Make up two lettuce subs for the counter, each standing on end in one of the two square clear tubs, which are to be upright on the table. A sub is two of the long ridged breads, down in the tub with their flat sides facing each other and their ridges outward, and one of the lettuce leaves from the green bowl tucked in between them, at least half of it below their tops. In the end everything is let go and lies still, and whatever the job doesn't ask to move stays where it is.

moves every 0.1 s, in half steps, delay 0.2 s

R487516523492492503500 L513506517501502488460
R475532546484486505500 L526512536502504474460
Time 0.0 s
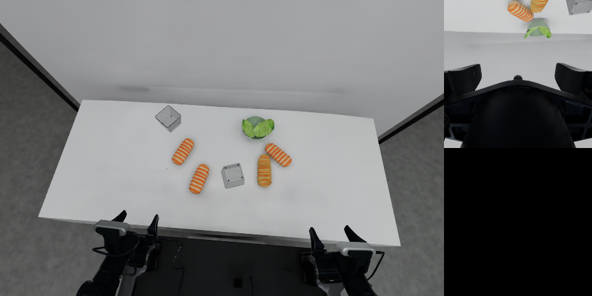C567 R583679262493550586400497494100 L439683271514552584401509511100

R475532548484486505500 L527508538502504472460
R467532554484486505500 L533506542504504470479
R462534559484486505500 L535504544504504470492
R456540563482484505500 L539508548504504468500
R452540561484486503500 L543506549504504466500
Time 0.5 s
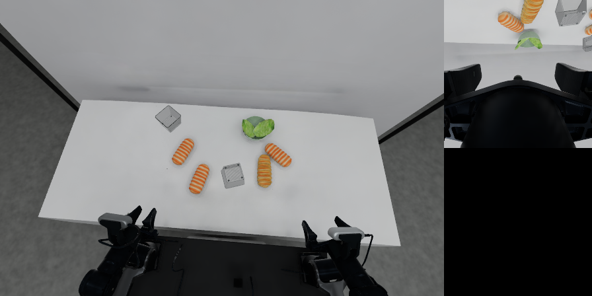C567 R579685269485559580401493486100 L443686276523549584404523513046

R448540562484488499500 L547506549504502464500
R448540560486490499500 L549504547504502464500
R448540560488496497500 L553504543502502464500
R446540558488496495500 L557504540502504464500
R441540552488494497500 L557504538502504466500
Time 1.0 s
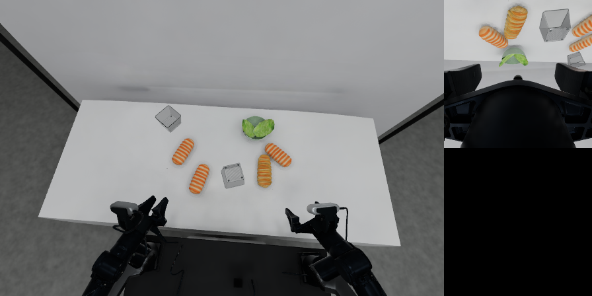C567 R568694280476569568403489477100 L451690285535542584412545515045

R441538554490494495500 L556502534500504464500
R437534554492494497500 L556500532498504462500
R435534552494494496500 L554498531498504464500
R433534552494496496500 L550496527496508464500
R433536552494496494500 L549496521496504466500
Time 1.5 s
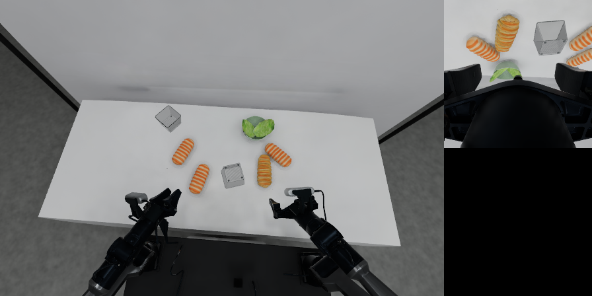C567 R557704290477578559404490475100 L462692293546534582424563516045

R452522537 L531494516494508474500
R456522533498496498500 L529494514494510476500
R450528537496496496500 L525490514497512478500
R458522531 L523496509493516480500
R452526533498498498500 L528498502489522479500
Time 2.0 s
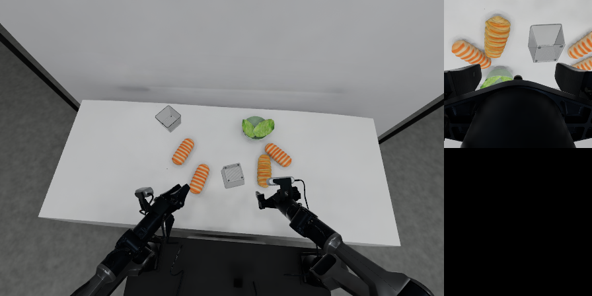C567 R547712298480582553403493475100 L469692297553528580437576515045

R450530535498498496500 L534502498484524477500
R441540542496498496500 L534496502486524475500
R437544544496498494500 L528488506486522473500
R437544542498498494500 L523482509488522475500
R441546542 L521482509488524477500
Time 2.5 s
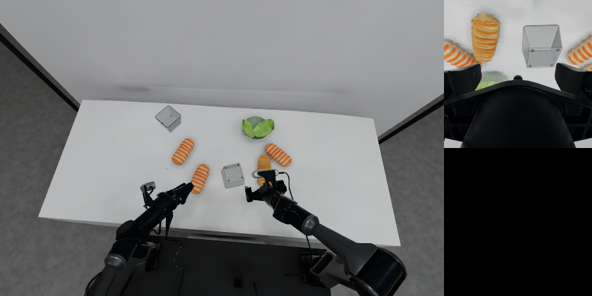C567 R538719305483585550403495475100 L473694298565527571450586514045

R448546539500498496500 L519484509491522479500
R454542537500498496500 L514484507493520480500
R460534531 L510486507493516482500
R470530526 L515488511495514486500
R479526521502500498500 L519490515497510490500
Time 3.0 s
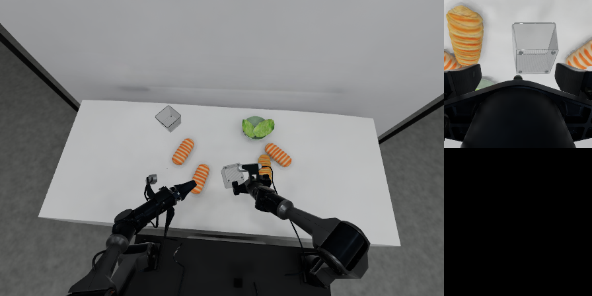C567 R528729312486587548403498475100 L476693299577522559465593511045

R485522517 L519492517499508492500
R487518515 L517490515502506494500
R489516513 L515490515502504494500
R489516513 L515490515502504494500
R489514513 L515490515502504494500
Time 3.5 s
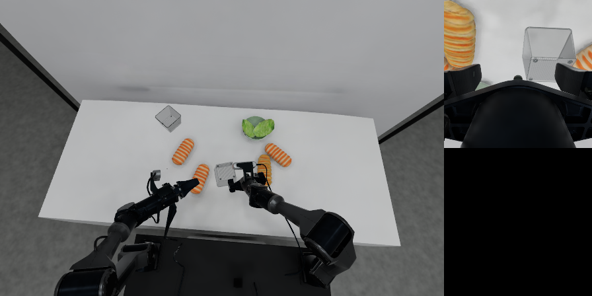C567 R525734316488587548403500476100 L479694301582521553470595507045

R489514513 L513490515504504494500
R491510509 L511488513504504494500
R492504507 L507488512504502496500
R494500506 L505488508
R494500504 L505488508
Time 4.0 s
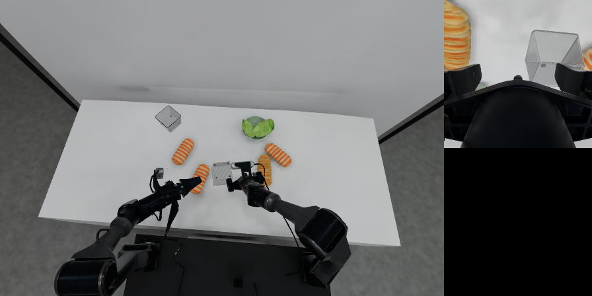C567 R523737317488587548403500475100 L481694302583520551472596507045

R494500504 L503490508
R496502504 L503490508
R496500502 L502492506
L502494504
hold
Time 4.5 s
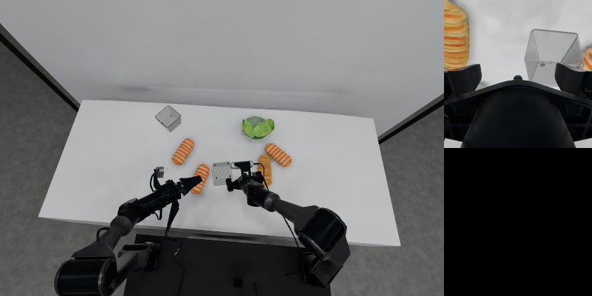C567 R523737317487587548403500475100 L481693303584519551473596508045

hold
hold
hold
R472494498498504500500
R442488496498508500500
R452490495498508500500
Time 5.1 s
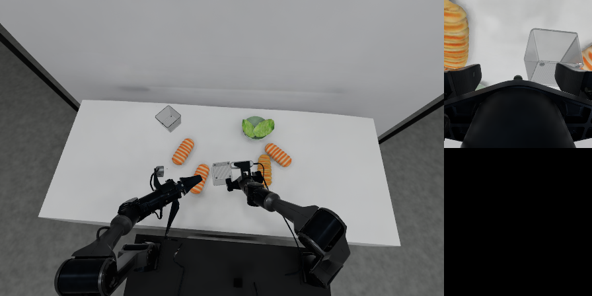C567 R522737318486586549403499474100 L482693303584519551474596508045

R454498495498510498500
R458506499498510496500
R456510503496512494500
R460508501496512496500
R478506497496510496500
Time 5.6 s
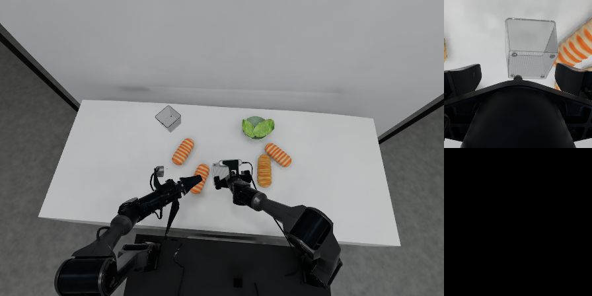C567 R510735318487586550402498478100 L482693303584519551474596508045

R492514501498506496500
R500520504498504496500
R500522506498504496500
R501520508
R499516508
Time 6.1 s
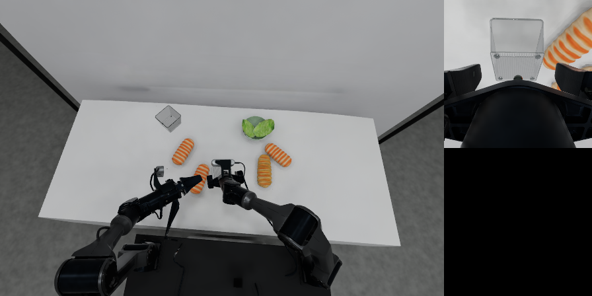C567 R504738319489587549402498482100 L482693303584519551474596508045

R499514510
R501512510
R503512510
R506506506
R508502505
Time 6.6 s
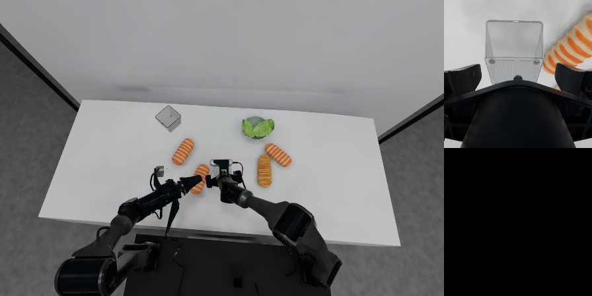C567 R502742320490587548402499482100 L482693303584519551474596508045

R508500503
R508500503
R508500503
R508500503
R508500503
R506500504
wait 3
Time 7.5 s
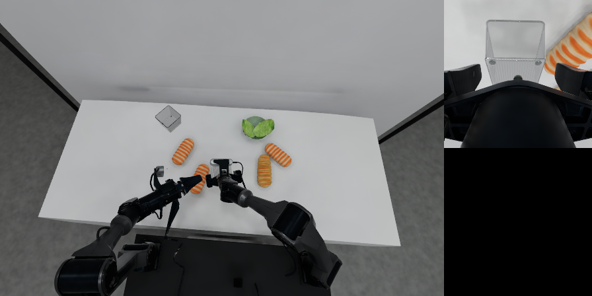C567 R503742321491587548401499483100 L482693303584519551474596508045

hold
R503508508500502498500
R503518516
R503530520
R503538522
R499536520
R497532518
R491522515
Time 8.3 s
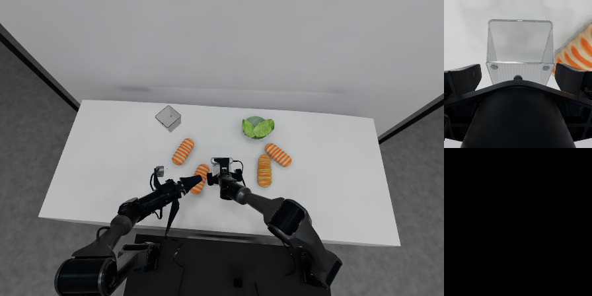C567 R504747324494587548401501484100 L482693303584519551474596508045

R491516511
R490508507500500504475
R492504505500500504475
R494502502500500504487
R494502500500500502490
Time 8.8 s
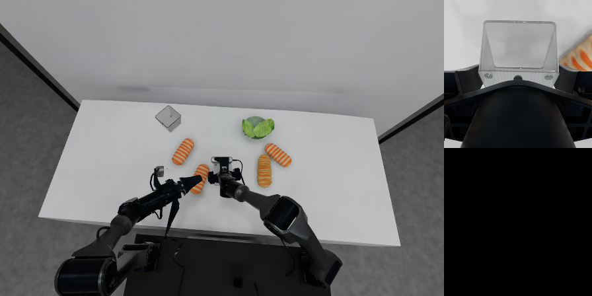C567 R504751327494587548401502485087 L482693303584519551474596508045

R494472500500500502490 L502500496502500500500
R494442500500500502490 L504500494504500500500
R496444500 L504500494
R496424500497504508490 L503500492504502500500
R500412496491508515490 L503504488
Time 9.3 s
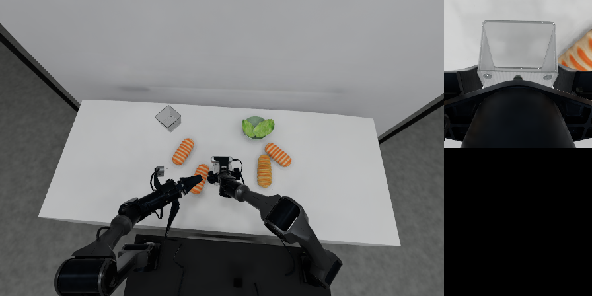C567 R504749326493588548401501485086 L482692303584518552473596510045

R502412494489510517490 L505504486
R503418490483516523490 L505504484502502500500
R503430486478518527490 L507504482504500502500
R505440484472522534490 L507502482506500502500
R503444482470522536490 L509500481506500502500
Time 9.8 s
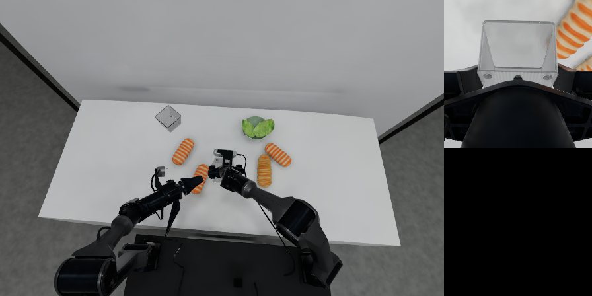C567 R505734325488591540401489495086 L483692302585516551474596513045

R503448482470522536490 L507502482506500502500
R503452480470522536490 L507502482508502501500
R503456478470522536490 L507504482508502501500
R503458478470522536490 L507502482508502501500
R502462476470522536490 L509500481506502502500
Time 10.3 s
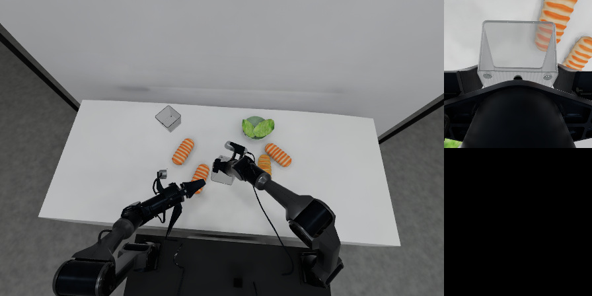C567 R507726323472593524407468517086 L485691299585514551473594519045

R502464474470522538490 L509500481506500502500
R502464474470522538490 L509500481506500502500
R502462474470520538490 L509502483506500502500
R502462476468520538490 L509504485506500502500
R502462476470520538490 L509506485506500504500
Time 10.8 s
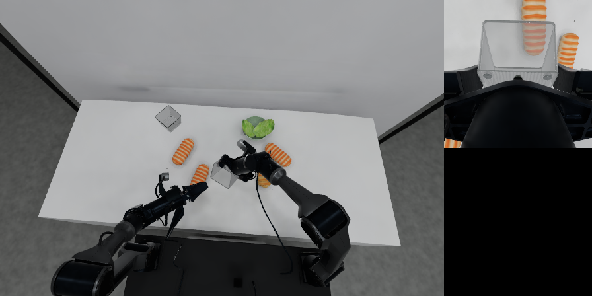C567 R508721319456589513420455539086 L487690297586511550474594524045

R500462474470520538490 L509506487506500504500
R498462474470520538490 L511506489506500504500
R498460474471522540490 L512508493
R498458472471522540490 L512512495502500504500
R496458472471520540490 L512514499
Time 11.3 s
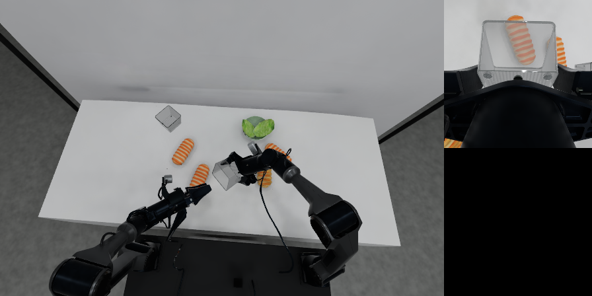C567 R510717316437578504440448561086 L490689295587508549474592530045

R496456472471520540490 L512514501
R494456470471520540490 L512512503
R492456470471520542490 L510510507
R490456471475520540490 L509508507
R490458475478516535490 L507508508
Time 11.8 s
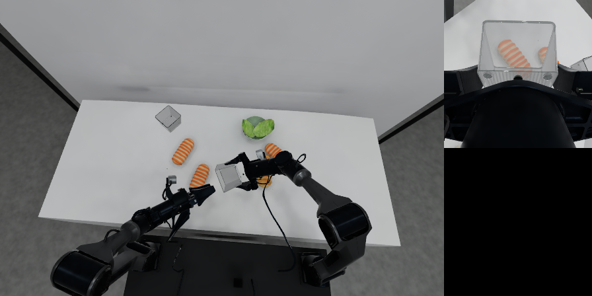C567 R511712312421562501464452580086 L493690295587509548474592531045

R491462479482514529490 L506506506
R493466484489508523490 L504506506
R493470484489508521490 L502506506
R493468482489508521490 L502508506
R493468480487508523490 L504506506
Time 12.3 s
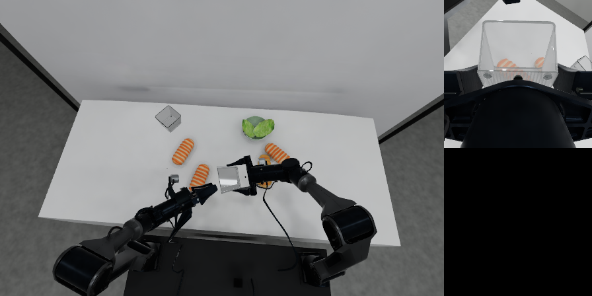C567 R510708308412548503481460590086 L495690296587509549474592530045

R493468480489508523490 L504506504
R493472486495504516490 L502506504
R493476492499502512490 L500506502
R494478494501500508490 L498506502
R495480492501500508490 L498504500
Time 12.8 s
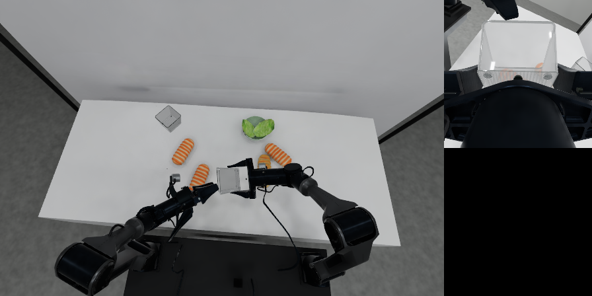C567 R510706306409541505490466593086 L496691297587509549474592530045

R495480492501500508490 L498504500
R495480492501500508490 L498504500
R496484494500498506490
R496490496
R498496498
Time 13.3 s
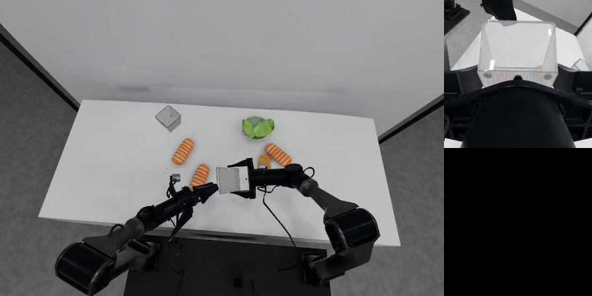C567 R509704305408538505491465593086 L496691297587510549473591530045

hold
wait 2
L509500507500504498500
L517502517498506496500
L527502520498506494500
L529500518498506494500
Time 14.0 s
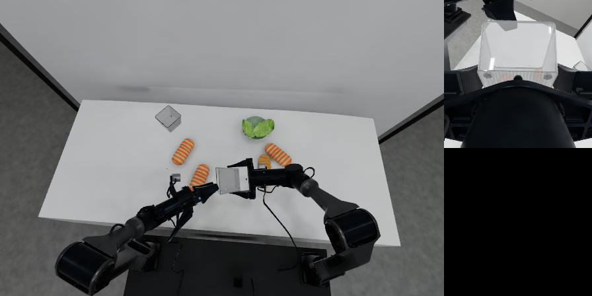C567 R509703305407537505491465593086 L496692297587510548472591530045

L527498514500504494500
L525496512
L521496511
L519496509
L516498507
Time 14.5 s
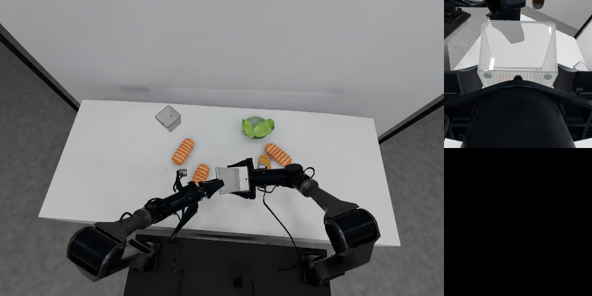C567 R509703305407537505491465593086 L501692301588510546475592529045

L516498507
L514500507
L512500505500500498460
L508500503500500500460
L506500504500500500470
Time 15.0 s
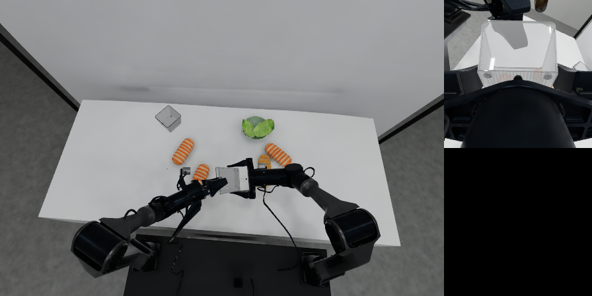C567 R509703305407537505491465593086 L504692302588509546475592530030

L504502502498500500490
L504500502
L504500502
L504500502
hold
hold
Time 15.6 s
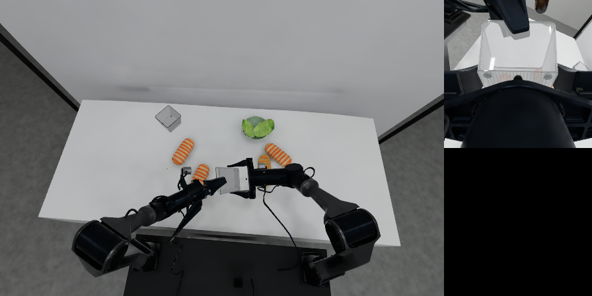C567 R509703305407537505491465593086 L504692302588509546475592530002

hold
hold
R500502500500502500515
R502500500500502500515
R524492498500502500510
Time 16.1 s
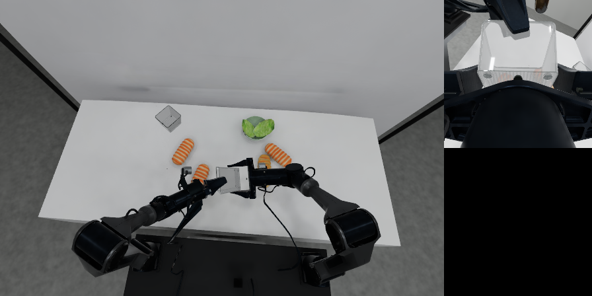C567 R509703305407537505491465593087 L504692303588509546475592530002

R548484497 L498496500
R570478493 L498496500
R584478493 L498496500
R561488490 L498496500
R564496496496502494500 L505508510503498512498
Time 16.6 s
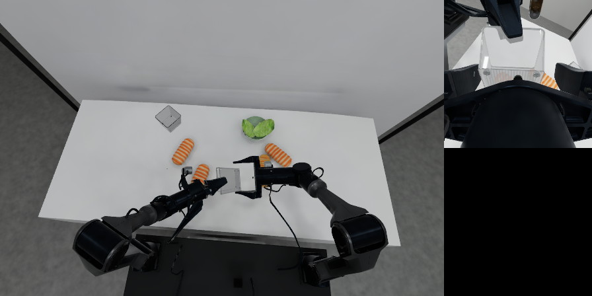C567 R518698306407536507492463593099 L505693303588510546475593528002

R572502501491506493500 L513522519504496524498
R560506500494506494500 L511520517501498522498
R561522510490514493500 L513526519502496528498
R563534520485520491500 L518532523500496534498
R555534520485520491500 L515528519502498532498
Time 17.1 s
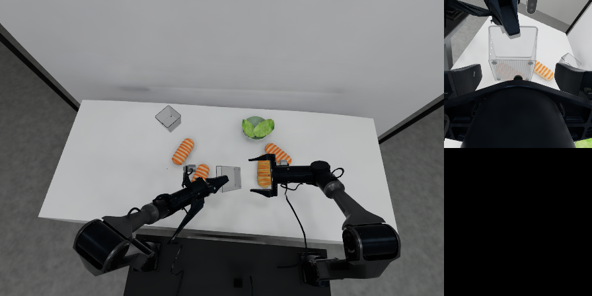C567 R528696307408538509495465594099 L506696305586518547466590528002

R558542526483522489500 L516532523500496536498
R562552534481526485500 L516536527501496540498
R554550529483522487500 L513530521500496534498
R558556532481526487491 L514536523498496536498
R563558538481528487491 L516542525497496540498
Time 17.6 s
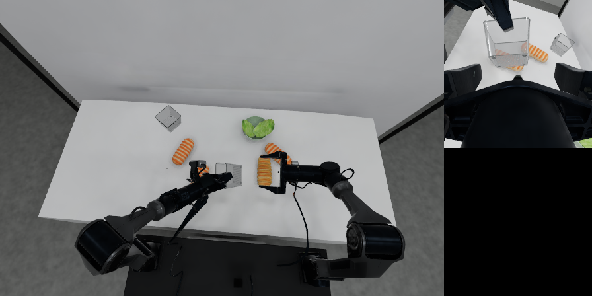C567 R539700312412543518506472596099 L510702310579537549445579528002

R552550533485524489495 L511536521498498534498
R556554534483524487500 L509538521498498536498
R561556540483526485500 L512540523497498540498
R552550535485524487500 L509534519496498534498
R556554536483526487500 L507534522496498536498
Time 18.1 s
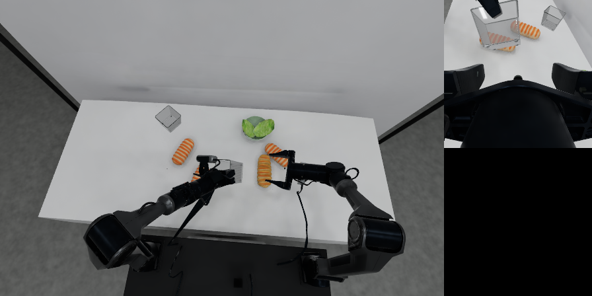C567 R548708319418550527519481596091 L513708315567555550428564526002

R561558538483528487500 L510540523497498542498
R552552533485524489500 L507532520496500536498
R556556534483526487500 L505534522496500538498
R561560538483528487500 L506536524495502542498
R554554533485524489500 L505532518494500536498
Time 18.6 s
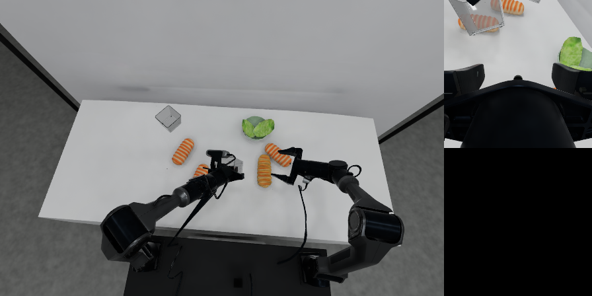C567 R557716326426558534534488593091 L516714320552570549415546524002

R558558532485524489500 L503534518492502537498
R560562536483526487500 L503536520493502541498
R554556531485524489500 L501530518492502537498
R556562532485526489500 L501534516492502537498
R558566534485528489500 L501538518491502541498
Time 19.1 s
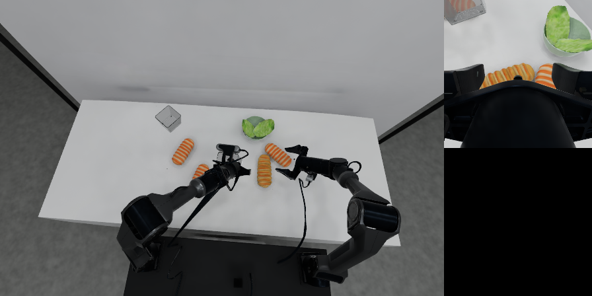C567 R566724333436565540548494588091 L518721326534582546406526523002

R552560531485524489500 L499532516492502537498
R550564531487524489500 L497536516490502537498
R546566531487524491500 L497536514490500535498
R544566527487522491500 L497536514492500535498
R537552522491518493500 L492528507494500528498
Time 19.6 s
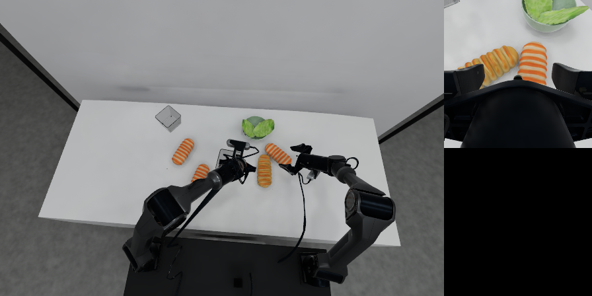C567 R574734340445572543560498580091 L521728330515590541403506524002

R525542514494512494500 L490526503495502520498
R517538509496510496500 L490526503497502516498
R512536507496508496500 L490526503499500514498
R510534505498506496500 L490522503499500514498
R508530505 L490518501499500512498
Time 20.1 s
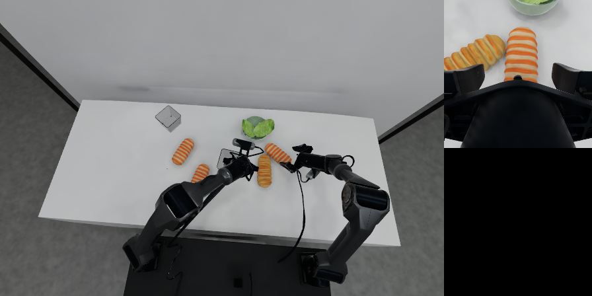C567 R577742344451575544567500574091 L522735332504593537403494525002

R508528503 L490514503501500510498
R506526504 L490514503501500510498
R506526502 L490512503501500510498
R506524502 L490510501501500510498
R508520499 L490504501501500510498
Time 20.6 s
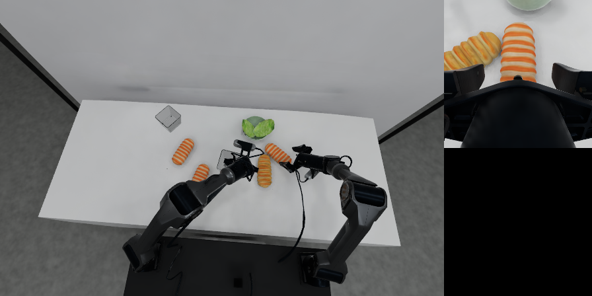C567 R578745345452575545568500573091 L522740333501593536404491526002

R508518499 L490498499501500508498
R508516497 L490496499501500508498
R508516497 L488496499501500508498
R508514497 L488496499500500506498
R508514497 L492496499
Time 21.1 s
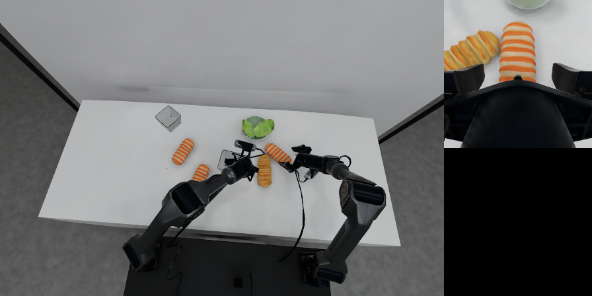C567 R578746345452575545568500573091 L522741333500593536404490526002

R506512498 L494496500
R504508498 L496498498
R502504498
hold
hold
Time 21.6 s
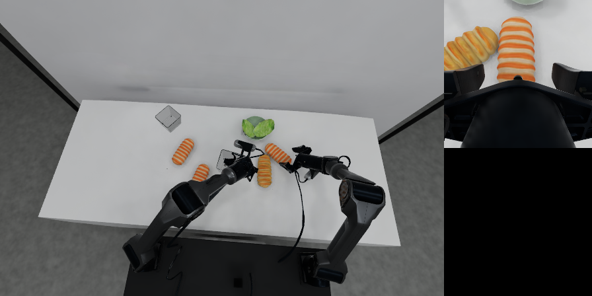C567 R579748345453576545568499573091 L521741333498593536404488526002

hold
L500506498
L502516496
L502526496498498500498
L504532496
L504536498
L504536500
L504532500
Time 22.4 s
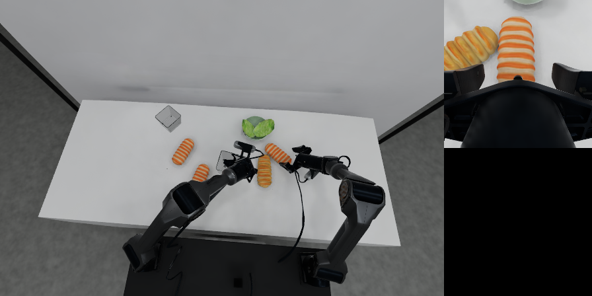C567 R579748345453576545568499573091 L521743332497593535404487526002

L504528500
L502522500500498498520
L502518500500498498520
L502514498500500498513
L502516498
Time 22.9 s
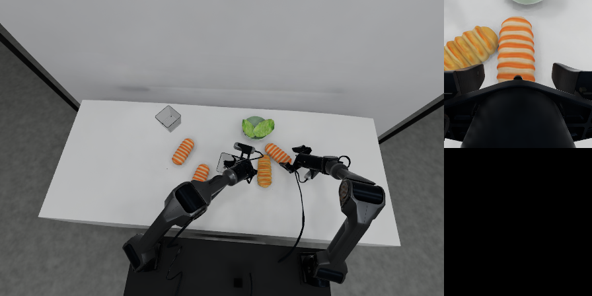C567 R579748345453576545568499573091 L521746333497593536404487525020

L499482488
L501448480
L484416477502500498500
L468396476
L441428488506502498500
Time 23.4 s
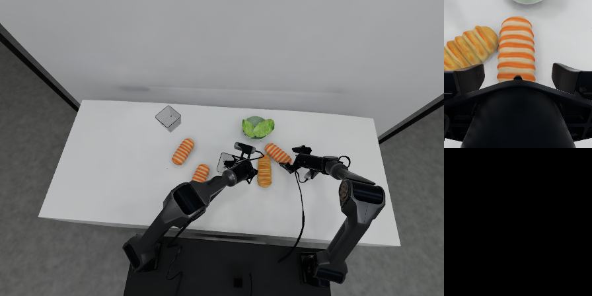C567 R579748345453576545568499573091 L521741332499593537404488526021

L422466499508504497500
L410494510510506497500
L435502516508504495500
L439504520510504493540
L433506522509504491540
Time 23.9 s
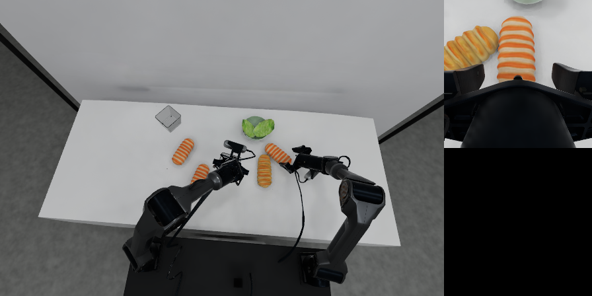C567 R579748345453576545568499573091 L509729329500591541405488528021

L423508523511506491540
L441506520510502493535
L441508520510504493522
L435510520509506491508
L423512521509506491500
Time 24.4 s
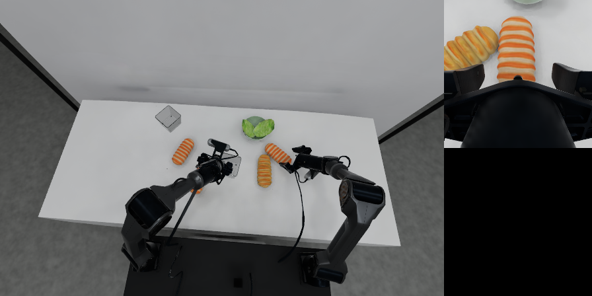C567 R579748345453576545568499573091 L494731333505588547406489531089

L439510520506502494500
L441510520506504494500
L437512520505506492500
L425516521505508490500
L441512516503504492500
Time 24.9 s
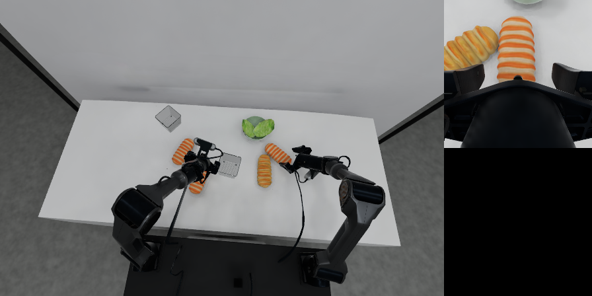C567 R579748345453576545568499573091 L482733336510586551407490535090

L441512516503506492500
L437514518504508494500
L425518521503510492500
L441514516502508494500
L443522514500508494500
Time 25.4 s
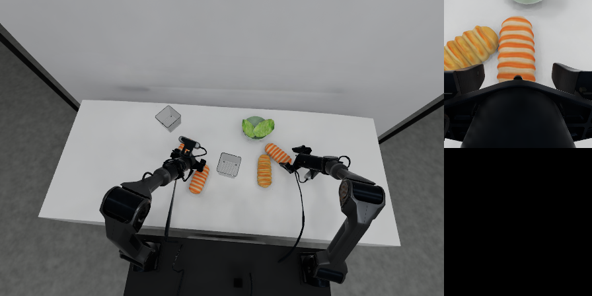C567 R579748345453576545568499573091 L468735340516583553408494538090

L445530514498508494500
L445536514495508492500
L449534513495506492500
L467522510498504494500
L483522513
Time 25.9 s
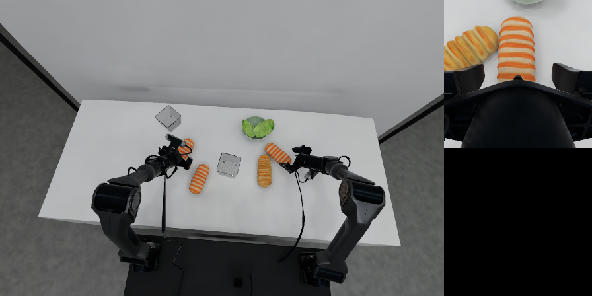C567 R579748345453576545568499573091 L454740343522583552410497544090

L491524515
L493526516
L493524514500500494500
L493520514
L493518514
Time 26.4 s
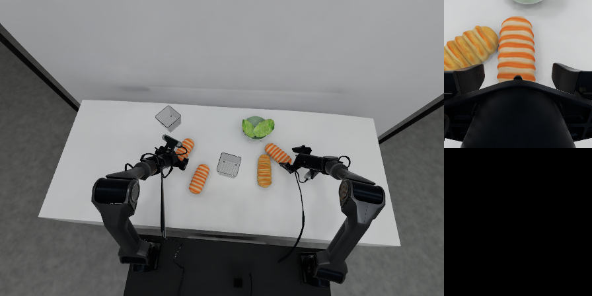C567 R579748345453576545568499573091 L452743344524583551411498546090

L495518514
L493520514
L495514512
L497508510
L497504508
